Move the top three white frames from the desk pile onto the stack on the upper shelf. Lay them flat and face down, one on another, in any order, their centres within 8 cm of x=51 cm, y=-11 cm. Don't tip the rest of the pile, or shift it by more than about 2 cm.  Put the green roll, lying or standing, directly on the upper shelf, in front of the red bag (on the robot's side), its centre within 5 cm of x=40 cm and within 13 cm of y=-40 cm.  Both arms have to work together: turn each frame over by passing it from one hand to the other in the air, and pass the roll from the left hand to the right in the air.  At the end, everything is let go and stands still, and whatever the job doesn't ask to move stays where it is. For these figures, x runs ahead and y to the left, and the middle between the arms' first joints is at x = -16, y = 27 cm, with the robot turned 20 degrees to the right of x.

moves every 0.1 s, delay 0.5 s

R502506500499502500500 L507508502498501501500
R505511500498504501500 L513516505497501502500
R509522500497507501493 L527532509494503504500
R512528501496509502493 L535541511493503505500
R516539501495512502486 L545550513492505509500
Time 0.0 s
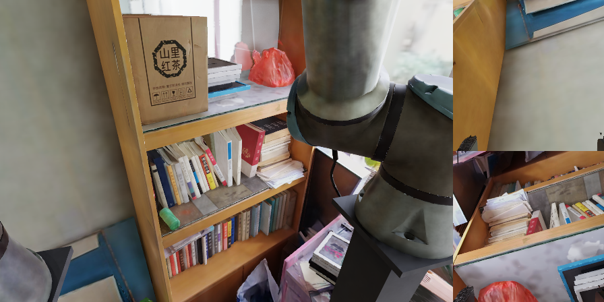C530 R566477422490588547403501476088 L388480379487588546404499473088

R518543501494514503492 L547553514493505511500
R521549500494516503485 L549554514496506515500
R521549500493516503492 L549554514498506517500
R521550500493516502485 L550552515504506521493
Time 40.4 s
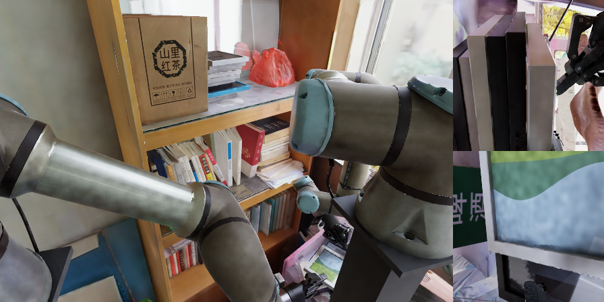C530 R621705420555571455454570554001 L592717396589502546501400503017

R468441513510503509499 L459470553514502511490
R467441514510502509499 L458471552514502511490
R465442517510502509514 L458471552514502511490
R465443518509502509506 L458470552514502511490
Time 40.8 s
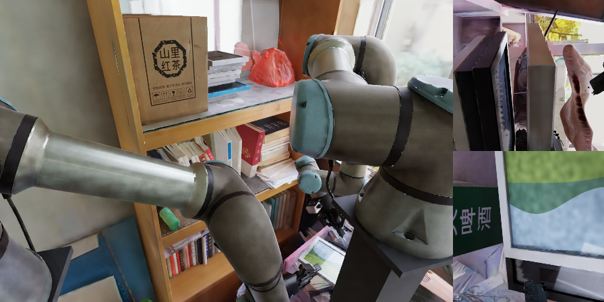C530 R609685423544582462448557563001 L584708404589503546506400496017

R464444522509503509514 L461464549517502513490
R464445523509503509500 L463458545520503515490
R463446525509503509515 L471452532523503518490
R463447524508502508509 L478449522524503519490
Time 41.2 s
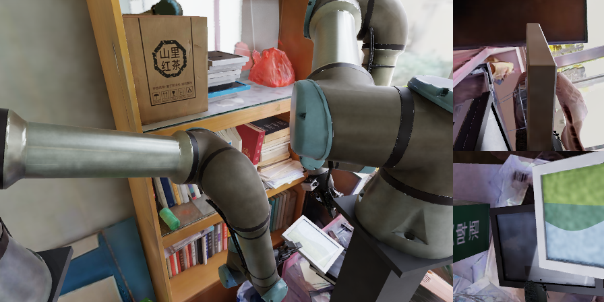C530 R597664427533590472444543571001 L568699423589509544520404479017

R463447525508502508515 L486447512525503520490
R463447525508502508508 L488446511525503520490
R463446525509503509515 L491443507525504520490
R463447524509502509508 L491439506525504520490
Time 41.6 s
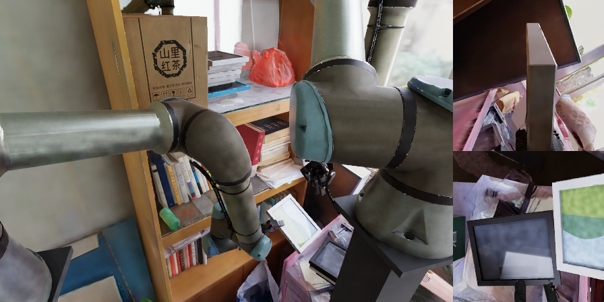C530 R584644435521596481442528577015 L554685439588515544536417457017

R467452521508502508513 L493432505525504520490
R471458519507502506506 L495429504525503520490
R480470513504502504508 L498432502522503517490
R486479511503501503500 L499439501520503515490
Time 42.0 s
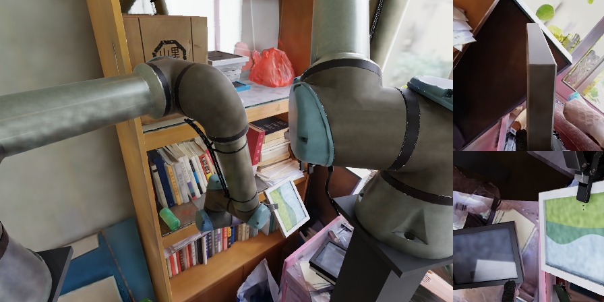C530 R570625444510599490442514580031 L549667442585524546551446433017

R494490505 L499456501514502511490
R497495503 L500469501510501508490
L500485500504500503490
L501492500
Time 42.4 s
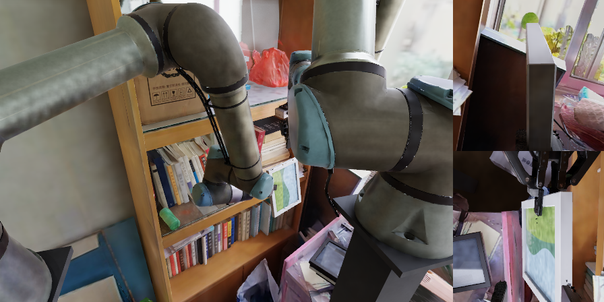C530 R560610450501600499444502583044 L547642443581530551557482420017

L501498500
L502498500
L502498500
L502498501
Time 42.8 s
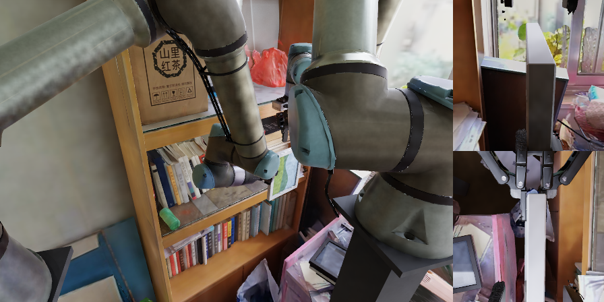C530 R558607451500600500444500583046 L546630443578531554557500418017

L501498501
L501498501
hold
hold
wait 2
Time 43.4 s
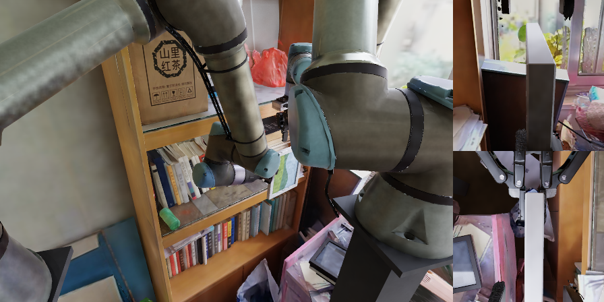C530 R558607451500600500444500583046 L546630443578531554557500418017

R499509500500500501493
R499517499500500501493
R498522498499500501489
R499520497499500501495
R499513498499500501462
R500506499500500501466
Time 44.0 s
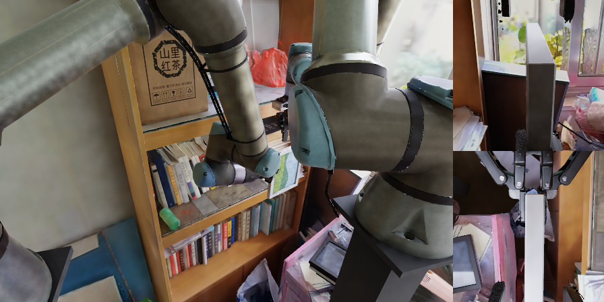C530 R558607452500600500444500583046 L546630443578531554557500418017

R501502499499500500466
R501501499500500500480
R501501499500500500485 L500500500500500500533
R501501499500500500485 L500500500500500500533
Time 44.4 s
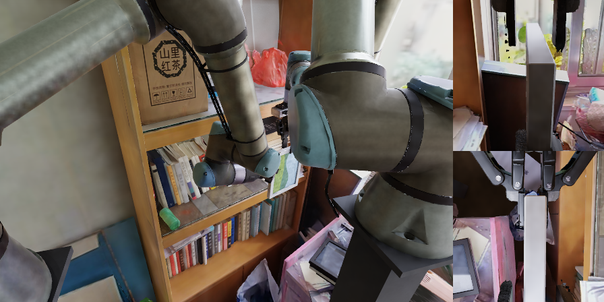C530 R557614451498600499444500583035 L546630443578531554557500418017

R501501499499500500485 L493501495500500500533
L486502490500500500523
R503490501502501499490 L473509484497498501510
R506480502504502499490 L465514481494497501500
